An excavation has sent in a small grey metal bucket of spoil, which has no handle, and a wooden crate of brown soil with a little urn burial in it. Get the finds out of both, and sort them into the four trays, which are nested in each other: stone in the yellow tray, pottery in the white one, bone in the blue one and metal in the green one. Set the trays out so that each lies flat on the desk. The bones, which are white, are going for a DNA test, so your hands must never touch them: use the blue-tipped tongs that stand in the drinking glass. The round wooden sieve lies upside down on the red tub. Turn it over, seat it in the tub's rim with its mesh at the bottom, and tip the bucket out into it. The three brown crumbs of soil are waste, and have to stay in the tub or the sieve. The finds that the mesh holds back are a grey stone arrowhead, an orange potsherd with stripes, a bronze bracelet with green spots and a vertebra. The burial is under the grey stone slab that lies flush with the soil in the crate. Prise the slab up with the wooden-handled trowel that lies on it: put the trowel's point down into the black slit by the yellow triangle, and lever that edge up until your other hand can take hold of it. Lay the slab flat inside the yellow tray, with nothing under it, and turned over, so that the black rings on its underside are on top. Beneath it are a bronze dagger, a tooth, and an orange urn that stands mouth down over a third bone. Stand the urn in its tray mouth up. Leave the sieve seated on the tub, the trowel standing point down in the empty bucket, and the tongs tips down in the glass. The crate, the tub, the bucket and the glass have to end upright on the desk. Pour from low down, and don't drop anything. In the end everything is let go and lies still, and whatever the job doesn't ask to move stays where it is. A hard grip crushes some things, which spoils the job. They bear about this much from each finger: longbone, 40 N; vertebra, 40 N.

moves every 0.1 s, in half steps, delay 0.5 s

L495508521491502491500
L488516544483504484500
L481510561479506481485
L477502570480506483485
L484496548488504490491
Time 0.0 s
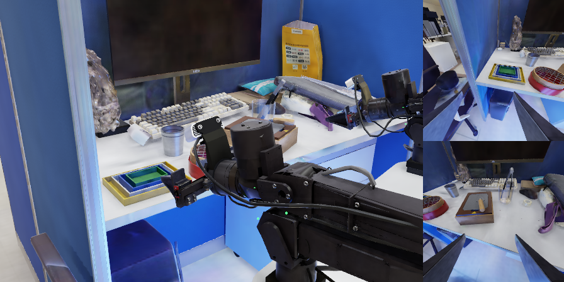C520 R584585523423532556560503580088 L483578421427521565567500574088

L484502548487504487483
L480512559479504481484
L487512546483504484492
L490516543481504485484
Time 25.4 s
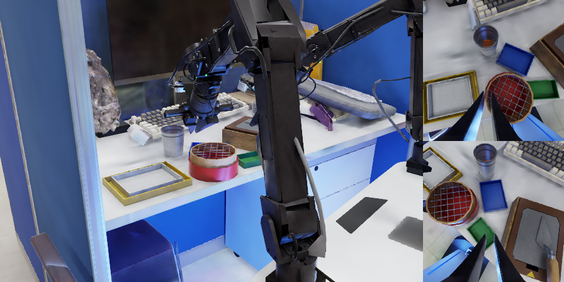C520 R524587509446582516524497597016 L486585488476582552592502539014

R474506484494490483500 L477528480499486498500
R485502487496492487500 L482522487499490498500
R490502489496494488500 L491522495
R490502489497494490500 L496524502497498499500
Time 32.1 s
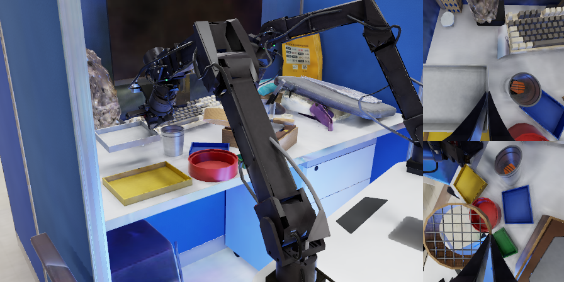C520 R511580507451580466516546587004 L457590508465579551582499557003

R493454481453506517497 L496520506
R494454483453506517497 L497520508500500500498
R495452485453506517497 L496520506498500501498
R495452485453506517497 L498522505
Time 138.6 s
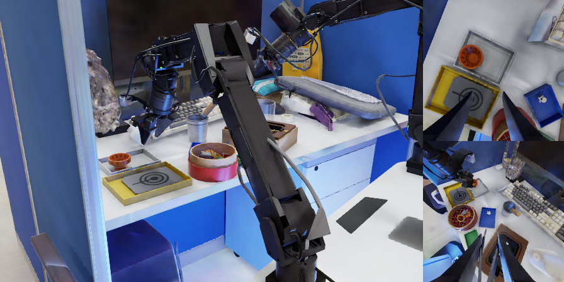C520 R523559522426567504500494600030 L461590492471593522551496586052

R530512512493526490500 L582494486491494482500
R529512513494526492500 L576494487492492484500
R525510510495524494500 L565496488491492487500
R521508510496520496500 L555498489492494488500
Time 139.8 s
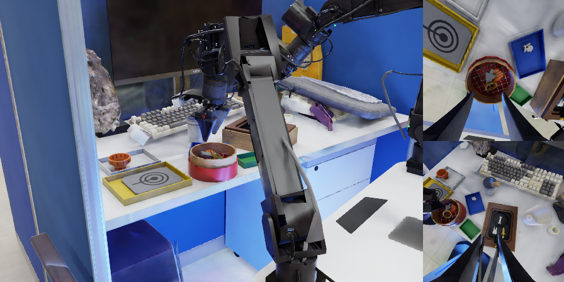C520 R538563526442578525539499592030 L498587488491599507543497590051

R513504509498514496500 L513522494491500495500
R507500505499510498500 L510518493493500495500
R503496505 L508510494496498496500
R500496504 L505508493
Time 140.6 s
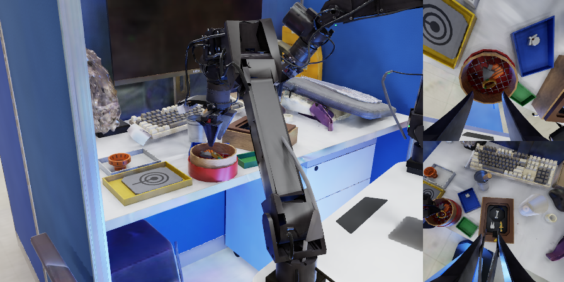C520 R542565527449581529549500587030 L501591488494600503542500591051

R499496503 L501504497
hold
hold
hold
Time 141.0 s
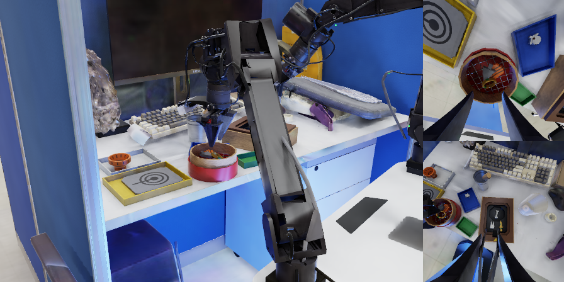C520 R542565527449581529550500587030 L502591488495600502541500591051

hold
R485504514498510496500 L500516500499496498500
R471512528494520492500 L503530501498492496500
R478542518493518490500 L504546503497488495500
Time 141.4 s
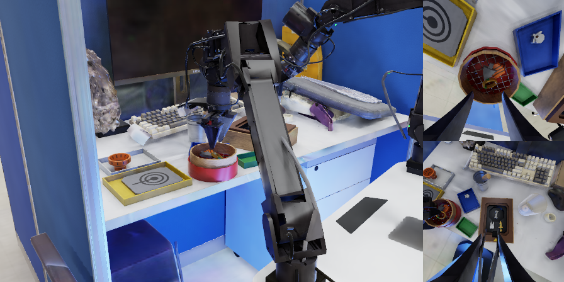C520 R542565527449581530550500587030 L502592487495600501541501591051

R490568503494510492500 L504550504498486492500
R496554496 L502536504499490494500
R496534497 L500520504
R497512499501500502470 L500506504502498499460
R499506498502500499470 L501504502500500500460
R499502498502500499479 L500502500500500500464
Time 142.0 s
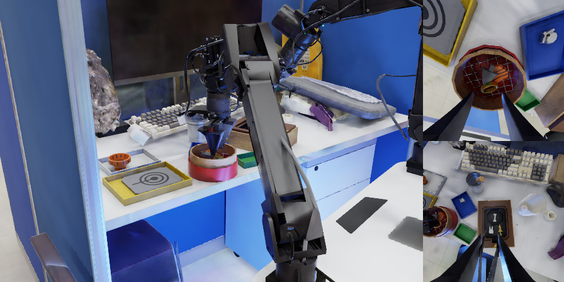C520 R538569531455583532558500582030 L503598487498600499537502593051

R501504497500500500479 L500502500500500500467
R501504497500500500479 L500502500500500500467
L502502499500500500467
R505480497502500504490 L500478500505500502490
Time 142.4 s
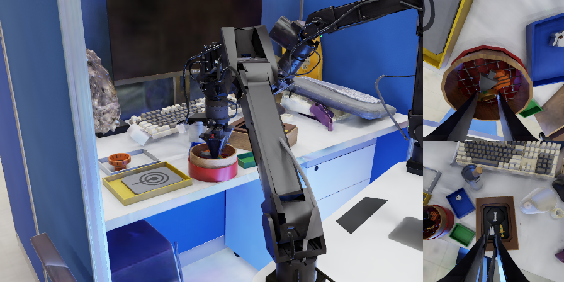C520 R538574531456584532559500581021 L503601487500600499533501594035

R511456495503500510490 L500452500511500504490
R514440493504500513490 L501430502515500504490
R514438493504500513490 L500422504518500505490
R509464496504498507490 L501450502511502504490
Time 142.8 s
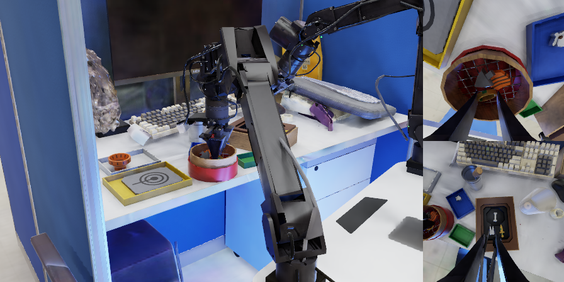C520 R538574531456583533559500581021 L503601487500600499533501594034

R504486498 L503476501
L503490501
L502492499
L500492500
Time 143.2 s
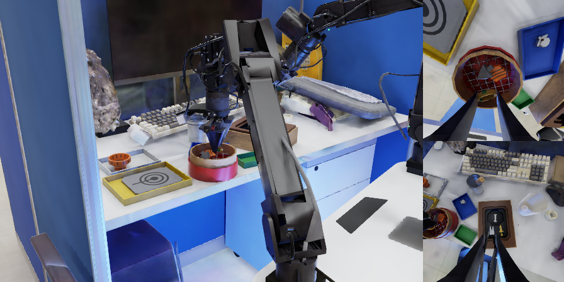C520 R539566530450579535559502581021 L502594487499600505533496594034

L500492500
L500492500
L500494500
hold
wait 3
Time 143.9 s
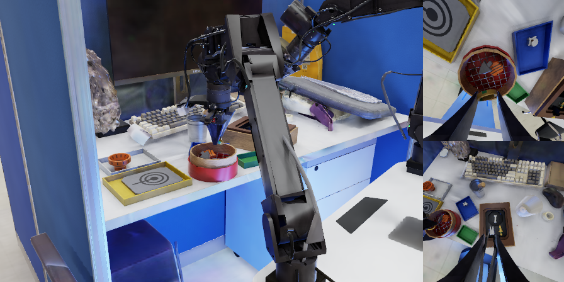C520 R540563530448578536559502581021 L503590488498600508533494594034

L507484505505502502490
L512466510511506504490
L536470527515518504490
L554486540516528505490
L544500534513522503490
L542502535511524504490
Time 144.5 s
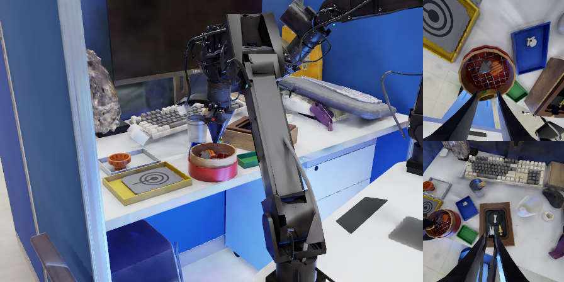C520 R540563530448578536559502581021 L503589488497600508534493594034

L549500540513528505490
L537500535511522504490
L546518535508524503490
L548534539505526502490
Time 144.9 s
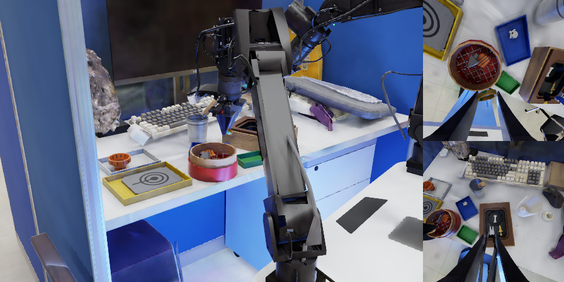C520 R540563530448578536559502581021 L510585492496599516544487589034

L537532535505522502490
L527544522498514501490
L510550515496508500490
L504556509493504499490
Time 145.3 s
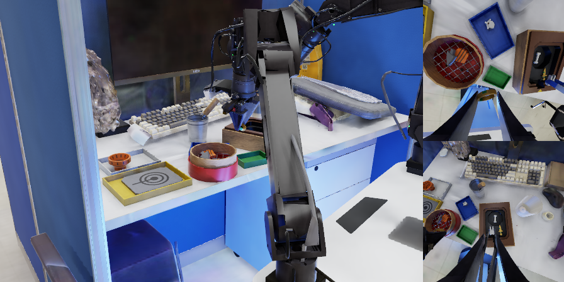C520 R540563530448578536559502581021 L518584498497597523557483580034

L505546506493504499490
L505536506495502498490
L505532506
L503526505497502499490
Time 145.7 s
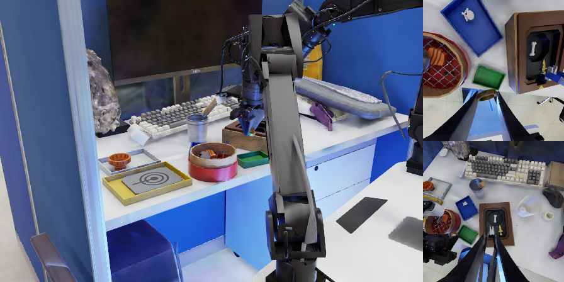C520 R540563530448578536559502581021 L524590502498597524566483573034

L503524505
L502524504496502497490
L502522504
L502524504496500497490
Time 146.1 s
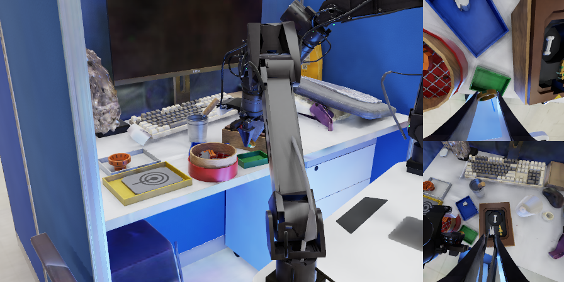C520 R540563530448578536559502581021 L525598502498598519567487573034

L502520504
L502514504
L500508504
L500508504
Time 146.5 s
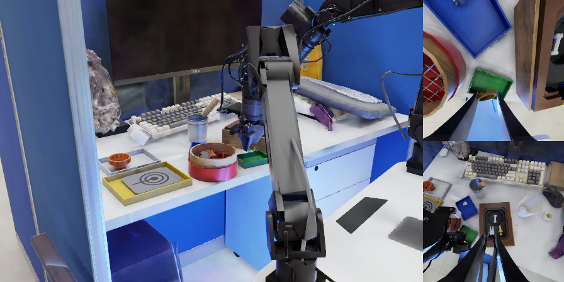C520 R540563530448578536559502581021 L525601502498598518567488573034

L502508504
L501508502
L501506502
L499504503
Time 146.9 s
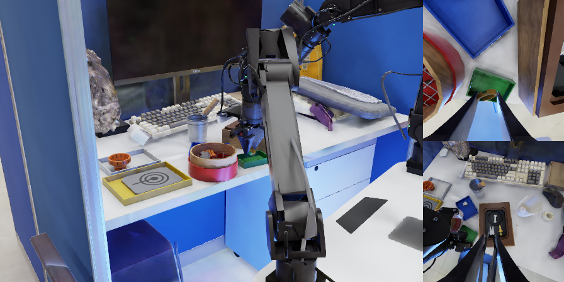C520 R540563530448578536559502581021 L525603502498599516567489573034

hold
hold
hold
hold
L502512499500502500490
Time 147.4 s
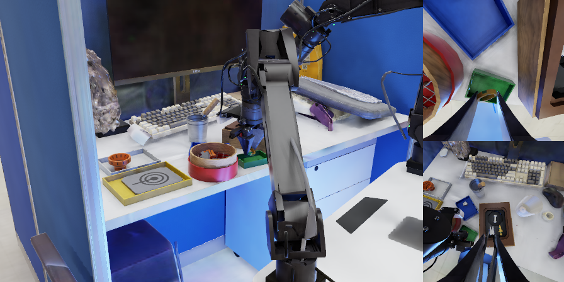C520 R540563530448578536559502581021 L525604503499599517567488573034

L503524501
L503528501
L503522501
L502514499500502500514
L502506499500502500513
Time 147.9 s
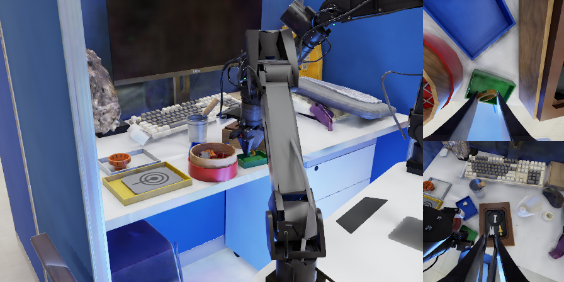C520 R540563530448578536559502581021 L525604503499599516567488573034

L502504499500502500511
hold
hold
hold
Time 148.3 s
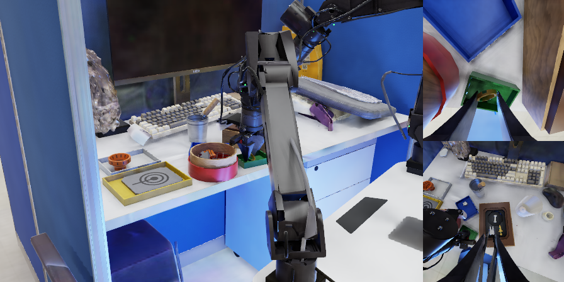C520 R540563530448578536559502581021 L525608503499599516567488573034

L500480500504502500500
L500458500507502501500
L499430503513502500500
L499416503516500501500
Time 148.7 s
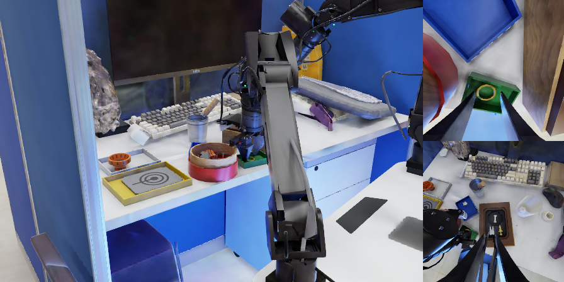C520 R540563530448578536559502581021 L525609503499599516567488573045

L500420500513500500500
L488428488512506505493
L477430480512512507493
L471434481513514509500
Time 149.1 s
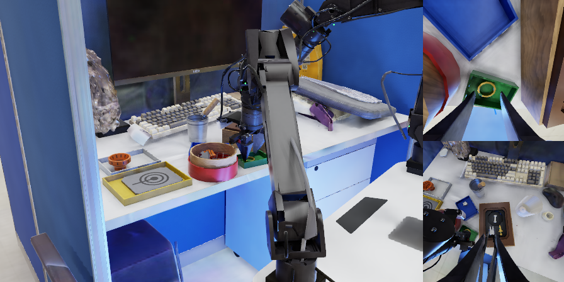C520 R540563530448578536559502581021 L525605503499598519568487572045

R483490493503492505490 L455452477512518514500
R469480486507482510490 L440472469509524518500
R467480487507482510490 L450482476506520517500
R460476486509478513490 L448492477504522518500
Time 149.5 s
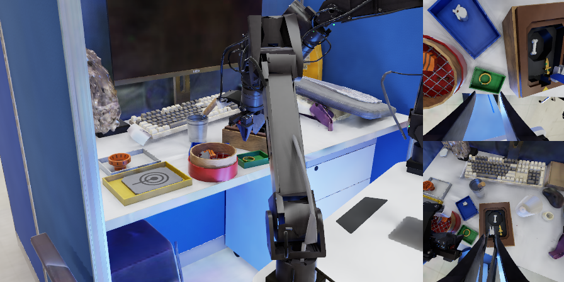C520 R540563530448578536559502581021 L524591502499596528570481569041

R451472482511472517490 L446504471503526519500
R454476483510474515490 L452506475503522514500
R452490484510474511490 L449512478501522515500
R445500485509472509490 L447524475499524516500
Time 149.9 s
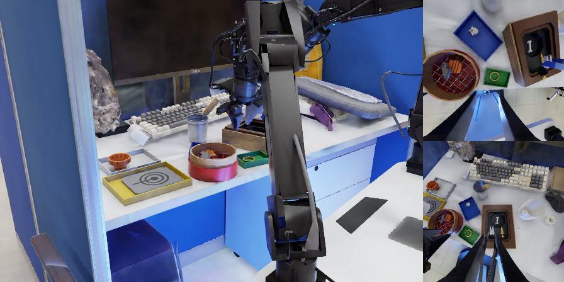C520 R538562529444576534554502584021 L516584497496594533579482559039

R447500484507474510490 L454524474498524514500
R441512485508472507490 L462518481499520512500
R435526485507470505490 L465512488501516511500
R437534485505470502490 L471512490500512509500
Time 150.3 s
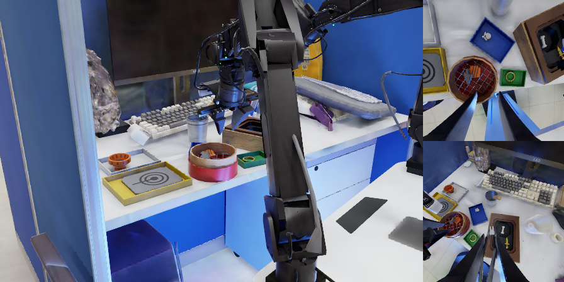C520 R530558526434569529541501591021 L507585491492594534587490548039

R441534485505474502490 L484502495501508506500
R445532487505476502490 L492496502
R452532488503480501490 L497492504
R460526491503484501490 L497494504
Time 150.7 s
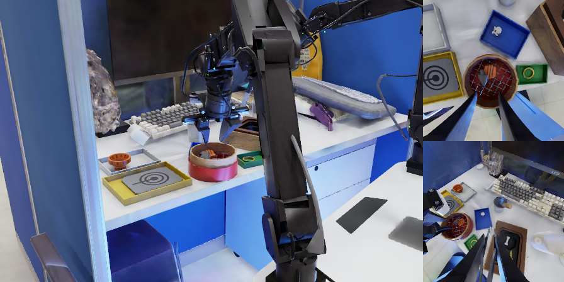C520 R521561524428566520525498597021 L499591486490594532593498537039

R467516492503486501490 L497494504
R474512493501488502490 L497494504
R479510495501492502490 L499494503
R482510495501494502490 L498496501
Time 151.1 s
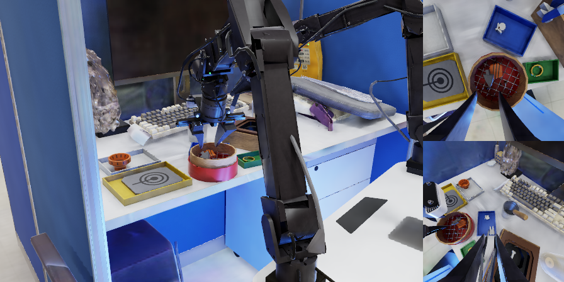C520 R511570522427568510510496599021 L496593485489594532595500532039

R482508495501494502490
R484506495501494502490
R484506495501494502490
R484508495501494502490
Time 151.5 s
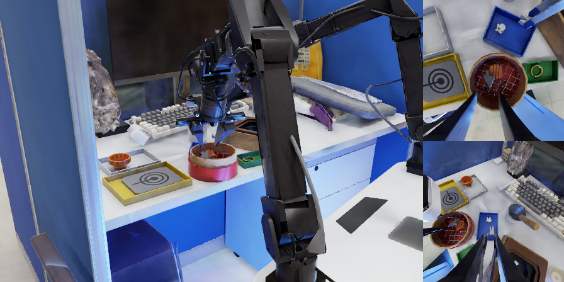C520 R507574521427568506503495600021 L496592485489594532595500532039

R486504494499494503490
R490498494
R493494495
R494494496
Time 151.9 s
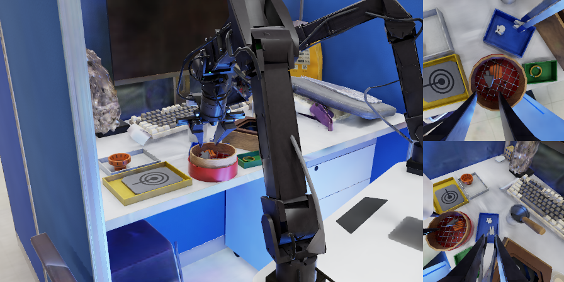C520 R505577521428569504500494600021 L496592485489594533595500532039

R495494498
R495494498
R495496498
R497498499
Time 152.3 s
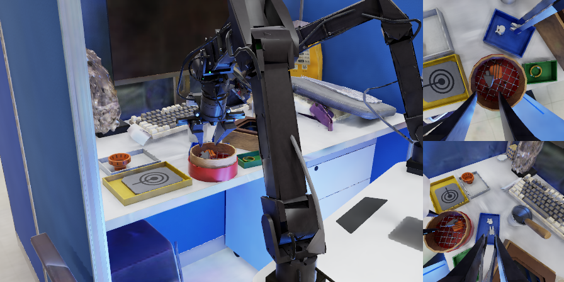C520 R504579520428569503498494600021 L496592485489594533595500532039

hold
hold
hold
L497516504493504499500
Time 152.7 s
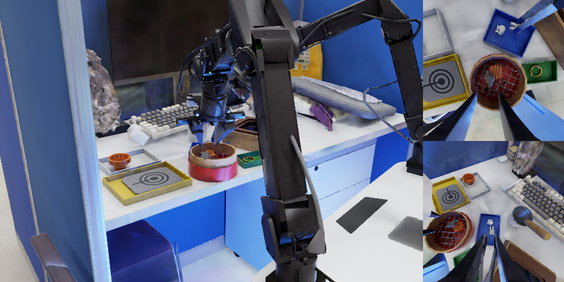C520 R503578520427569502498494600021 L496592485489594533595500532039

L496530506487508495500
R497512499 L495550509479510495500
R497526499 L498558505476512492500
R499528498 L501544502483510493500
R499522498 L503526496489506496500
R497508499500498500514 L504510498496504497461
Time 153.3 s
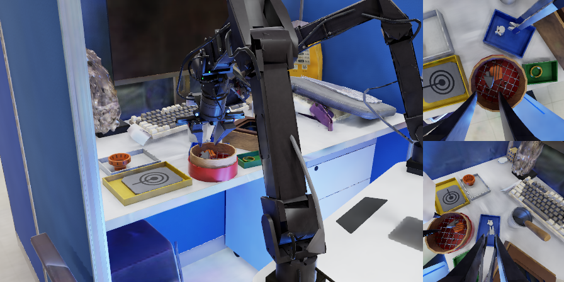C520 R503578520427568502498494600021 L496593486489594532595501531039

R500504500500498500506 L504506498496502497461
L504506498496500497476
L504512496496500497488
L504514494495500498490
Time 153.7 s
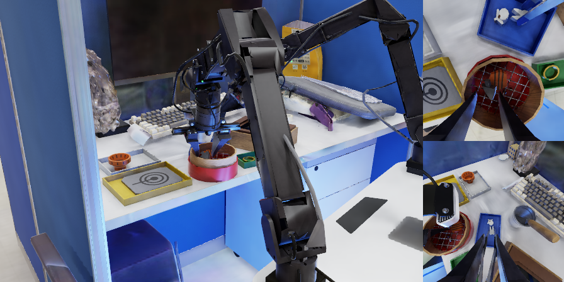C520 R503581520427569502497495600021 L494601487493597522597501526039

L504512494496500497490
L504512494496500497490
R504480500501502502500 L504512494
R506458499503502505500 L504512496
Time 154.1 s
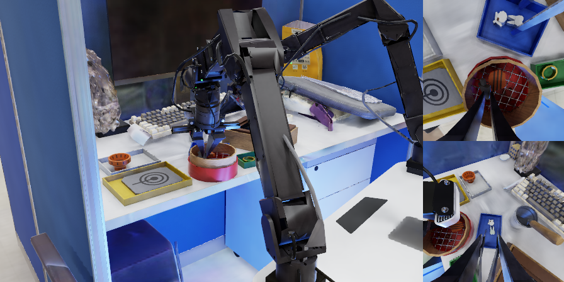C520 R502582519427568501496495600029 L494600488493597523597501525011

R520436504502506508500 L504512496
R529426508503512510500 L504510494
R532432511501514506500 L504512494
R541444520497522504500 L504512494
R551450526496528502500 L504512496
R549454527496528502500 L504512496
R553458530495532498500 L504510494
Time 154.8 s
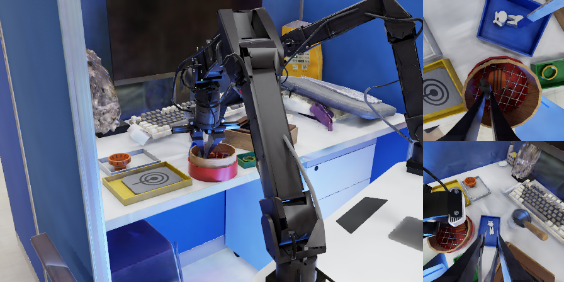C520 R504574520424565503498493600029 L494600488493597522597501524011

R560464535491536495500 L504510494
R544478525494526496500 L504512494
R540492527493526495500 L504512494
R545502531490532489500 L504512496
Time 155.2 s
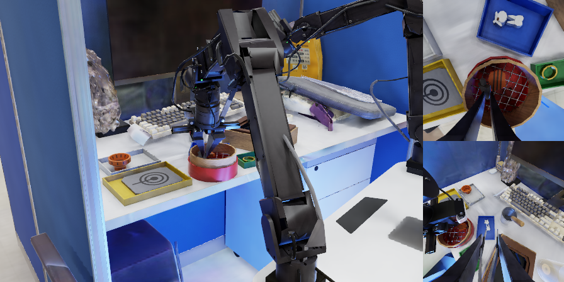C520 R511563523423562512510494599029 L494600488493597522597501525011

R551516540488538484500 L504510496
R549524540488538481500 L504512494
R542532535488534481500 L508492498
R534536532489528483500 L510476502499500498490
